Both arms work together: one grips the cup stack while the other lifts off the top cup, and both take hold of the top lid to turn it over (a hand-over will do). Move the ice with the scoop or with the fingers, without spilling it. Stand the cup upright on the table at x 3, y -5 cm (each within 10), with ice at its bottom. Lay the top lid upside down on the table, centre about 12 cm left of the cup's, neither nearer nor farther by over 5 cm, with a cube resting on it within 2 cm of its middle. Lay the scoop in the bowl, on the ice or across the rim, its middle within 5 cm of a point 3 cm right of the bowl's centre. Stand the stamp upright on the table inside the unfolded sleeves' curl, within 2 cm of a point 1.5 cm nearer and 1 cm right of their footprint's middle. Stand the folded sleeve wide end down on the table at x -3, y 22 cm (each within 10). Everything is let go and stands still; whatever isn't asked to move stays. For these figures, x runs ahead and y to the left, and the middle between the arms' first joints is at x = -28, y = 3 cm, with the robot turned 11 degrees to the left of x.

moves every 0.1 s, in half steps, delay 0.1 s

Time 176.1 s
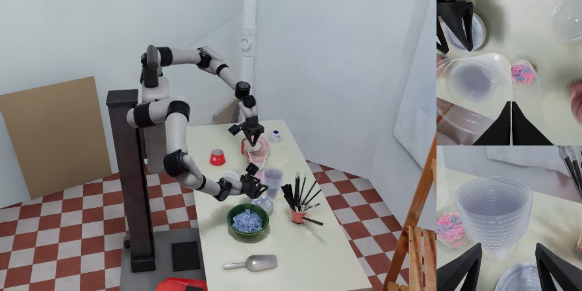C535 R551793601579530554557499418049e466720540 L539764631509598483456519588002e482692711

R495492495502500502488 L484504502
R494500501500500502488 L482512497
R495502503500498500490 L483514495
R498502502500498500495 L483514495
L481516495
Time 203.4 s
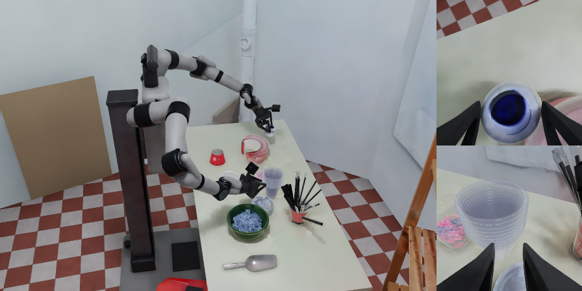C535 R551791600578530555557500418027e465718539 L568797719552585487475500403059e472709726

L462484458505518509500
L463486454505518507500
L461488451505518507500
L459494453505518509500
L478492474503510505500
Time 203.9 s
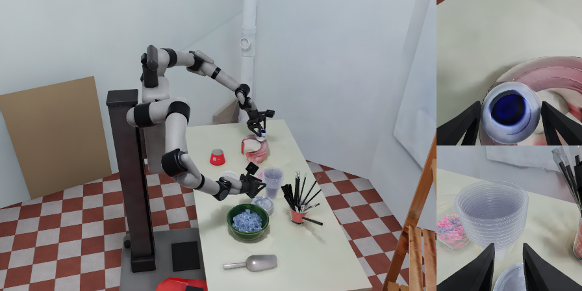C535 R551791600578530555557500418027e465718539 L556795705541589482459500409059e469703728

L485492479504508503500
L481492479504510503500
L476496472503512505500
L483494479503508505500
L488494486504506503500
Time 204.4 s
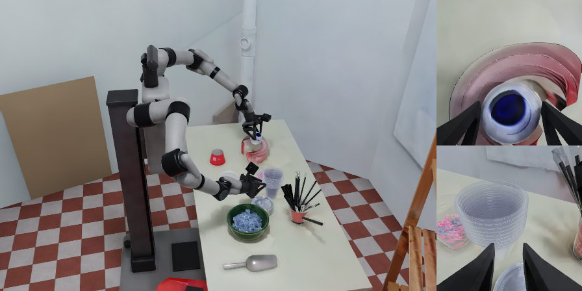C535 R551791600578530555557500418027e465718539 L550795698535592480451499413059e469701729

L494494487502506500500
L494494489
L495494491502504500500
L495494493
L495496493504504501500
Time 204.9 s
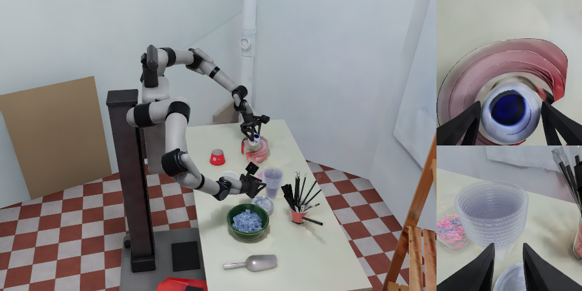C535 R551791600578530555557500418027e465718539 L548795695532592479447499415059e468700728

L495496491502504500500
L497496493502504500500
L499494496
L500496498
L502496500
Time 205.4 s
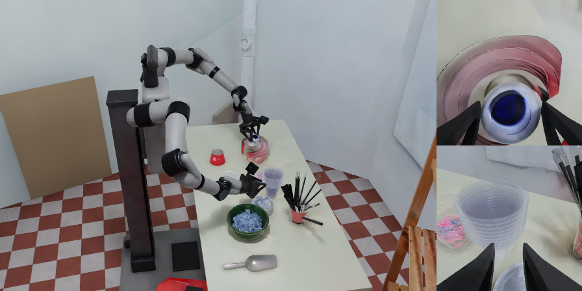C535 R551791600578530555557500418027e465718539 L546795694531593479446499416059e468700728

L502496500
L502496500
L502496500
L502496502
L502496500
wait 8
L498522502
L496546501
L498562500
L492576501
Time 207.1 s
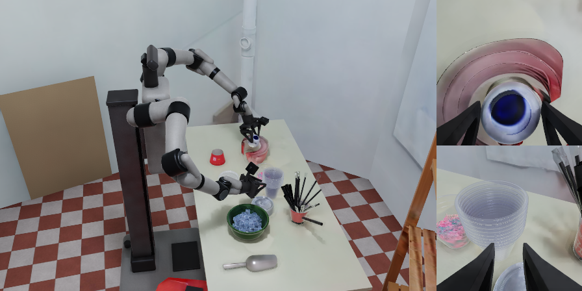C535 R551791600578530555557500418027e465718539 L547798693532592479445500417059e469701728

L494566501
L497558495
L499544496
L498532498
L498522498
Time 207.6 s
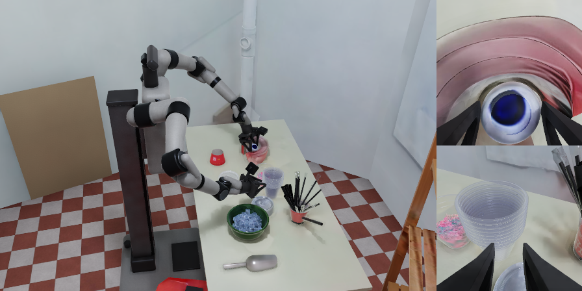C535 R551791600578530555557500418027e465718539 L546811694531593480445501417059e471710726

L500518500
L500514498500500500514
L498508498500500500507
L498506498
L498506500
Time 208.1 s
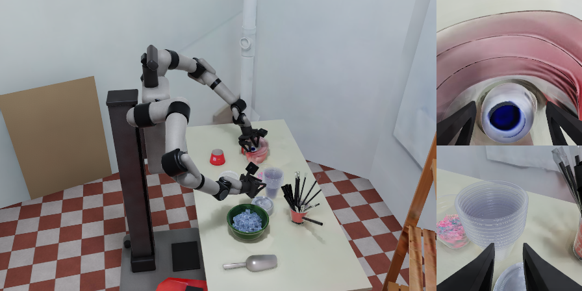C535 R551791600578530555557500418027e465718539 L546813694531593480445501417068e472711725

L500504500
L500504498
L500506498
L498500500
L498496500
L498482502
L495474503
L493452507
L488440512
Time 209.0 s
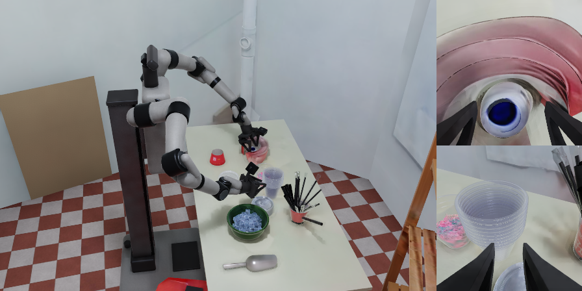C535 R551791600578530555557500418027e465718539 L545809693531593479444500417067e471708726

L487432516
L487432518
L489448517
L492466513
L493488507
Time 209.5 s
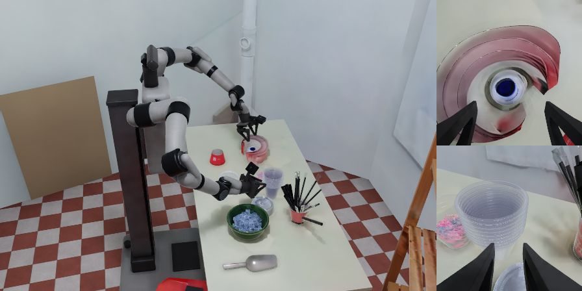C535 R551791600578530555557500418027e465718539 L543794695532593480444501417067e466698730

L493500503
L495504503
L496504501
hold
hold
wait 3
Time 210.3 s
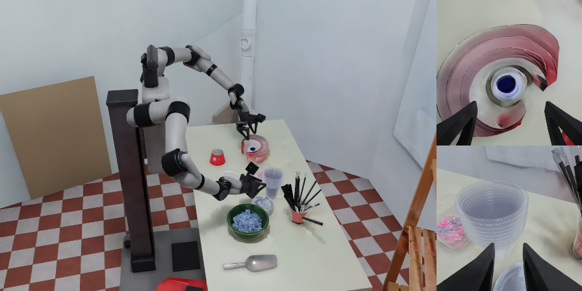C535 R551791600578530555557500418027e465718539 L543793696531593480445500417067e465697730

R500498502498498500500e500498500
R497496510494488497500e500492498
R491494521484472496500e502486498
R486496524477458494500e503478496
R481498515468452495500e503470496
R477506507460446496500e501466496
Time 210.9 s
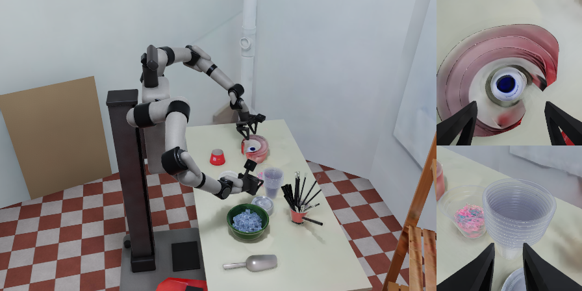C535 R547791606565535568574490434027e465715539 L542793696531593480445500417067e465697730

R472518488452442499500e501462496
R469526463445444502500e501460496
R472532433439448505500e499458496
R478530408434452508500e496458497
R485524384431460512500e496458497
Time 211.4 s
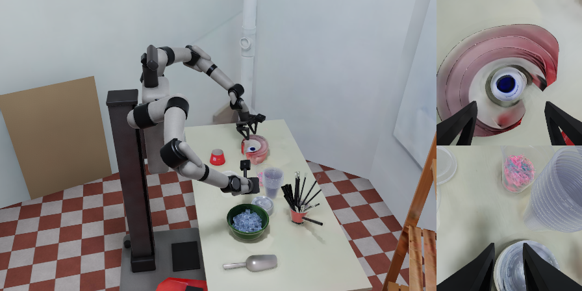C535 R538798599526569567596475489027e465706538 L542793696531593480445500417067e465697730

R494512368431470514500e494460499
R502496359433478512500e492462499
R505482361438486511500e492464499
R505474373446492510500e494470501
R506470394456496509500e494476501
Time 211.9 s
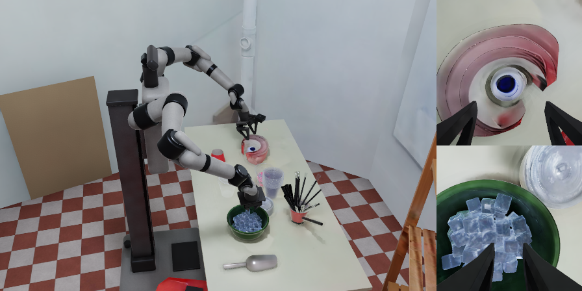C535 R535799565504598521597492523027e464697538 L542793696531593480445500417067e465697730

R508470420467498505500e496482501
R506478446479500503500e496488499
R504490476492502501500e498496500
R503496492
R497502495
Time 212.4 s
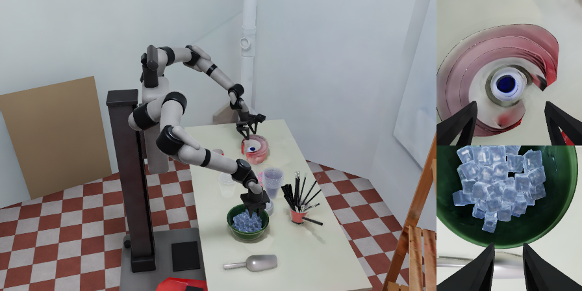C535 R537794552500600501597500525027e463694538 L542793696531593480445500417067e465697730

hold
hold
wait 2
R502504500500486500500
R502506502500474500500
R503508505500466500500
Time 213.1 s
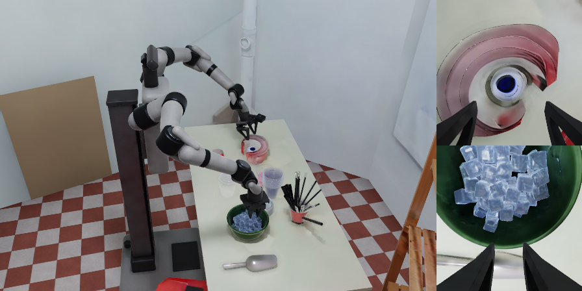C535 R537794551500600500595500531027e463694538 L542793696531593480445500417067e465697730

R506508503500462500500
R507510509500460500500
R507510507500460500500
R505510509502460500500
R505512509502462500500
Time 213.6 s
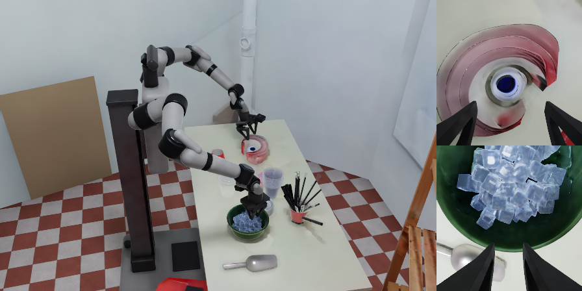C535 R537796552499600499579501562027e465697538 L542793696531593480445500417067e465697730

R507512509502460500500
R506510511502460500500
R506510511502460500500
R506510511502460500500
R506512511502462500500
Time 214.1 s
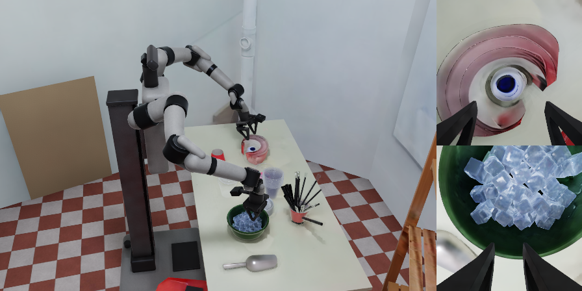C535 R538798553499600499551502586027e468704538 L542793696531593480445500417067e465697730

R506512511502460498500
R506510511502460498500
R504510511502462500500
R506512513502460500500
R504512513502460500500
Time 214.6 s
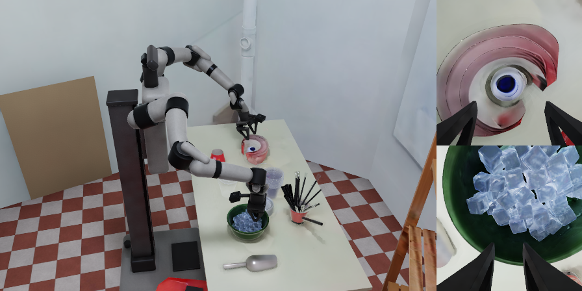C535 R540800554500600498517502599027e471711540 L542793696531593480445500417067e465697730

R502514514504468503500
R500516512502474502500
R502514512502478500500
R499510508502488502500
R498508512504496501500
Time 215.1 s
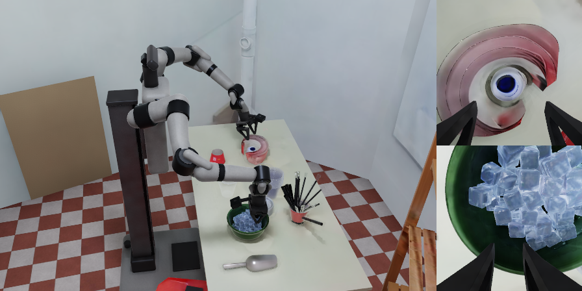C535 R541803555500600498492502600027e473719542 L542793696531593480445500417067e465697730

R501508506e506490503
R500508502e508488503
R502506500
R505504497
R502508500
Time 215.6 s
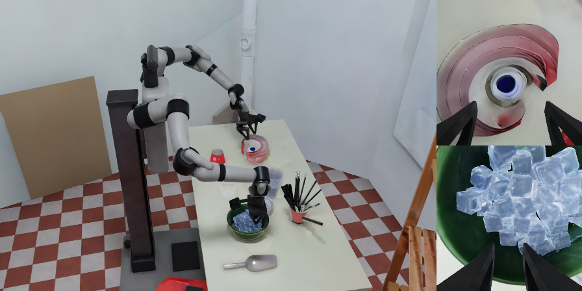C535 R540806556499600500491500600027e474719543 L542793696531593480445500417067e465697730

R502510500
R502510500
R501512504e507496505
R504510503e509494505
R502504502
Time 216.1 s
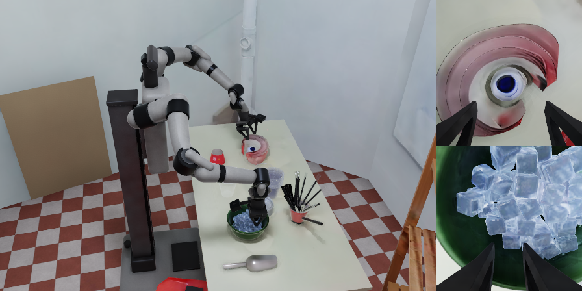C535 R540808556499600499491500600027e474719543 L542793696531593480445500417067e465697730

R506498503
R501500504
R499502504
R499502504
hold
R499502504
R499502504
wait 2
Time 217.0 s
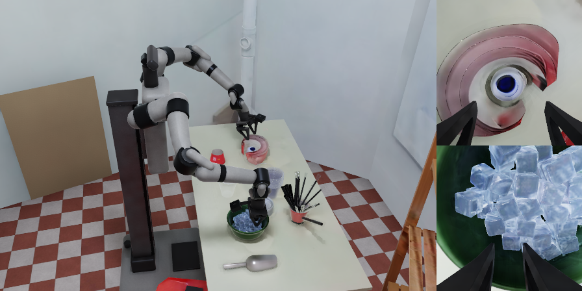C535 R540808556499600500491500600027e475719543 L542793696531593480445500417067e465697730

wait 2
R500504500
R498508500
R498514502
R498518502
R496520501
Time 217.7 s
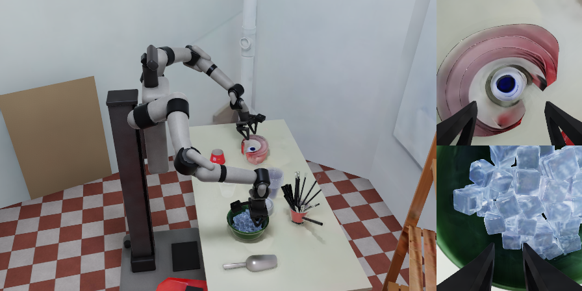C535 R541809556500600499491501600027e475719544 L542793696531593480445500417067e465697730

R496518501
R500510500500498500495
R500504500500498500495
R498500500500500502490e504494503
R498500500500500502490
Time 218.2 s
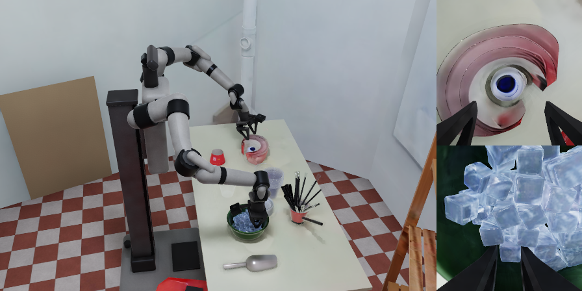C535 R540812556500600499490501599020e475721544 L542793696531593480445500417067e465697730

R502498500500500500491
R504498503502500498493
R502500500500500500495
R500498500500500500495
R500486500500500500505
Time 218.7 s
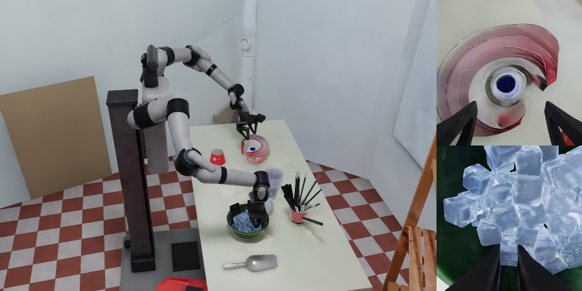C535 R540812556499600500490500600015e476721545 L542793696531593480445500417067e465697730

R500474498
R500474498
R499472496
R496472497
R496468497
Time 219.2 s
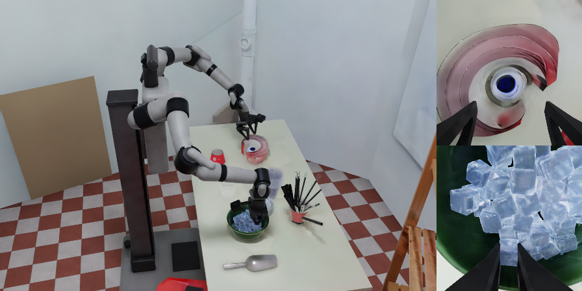C535 R541808557500600501491499600015e476718544 L542793696531593480445500417067e465697730

R499466496
R496466497
R496480497e500472500
R498480498e502472500
R505470497
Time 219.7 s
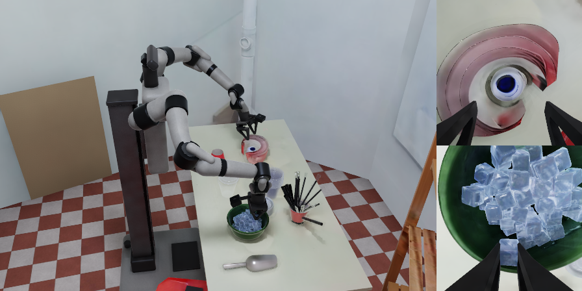C535 R540802557498600500489500599015e475712543 L542793696531593480445500417067e465697730

R505468495
R503482494
R496496497
R494500501
R496500499
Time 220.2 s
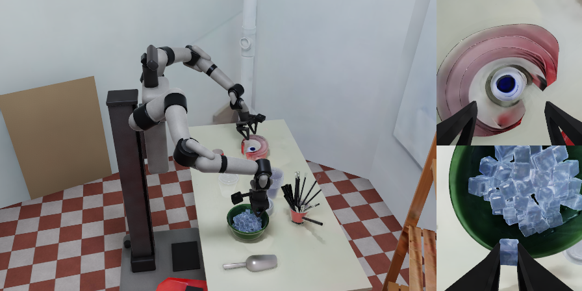C535 R542797556500600500490500600015e475709543 L542793696531593480445500417067e465697730

R496500501
R496500499
R496500499
hold
hold
R496500499
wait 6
R503500507500500498500e500498500
R510502530501498494500e498496500
R515504559500496486500e498494500
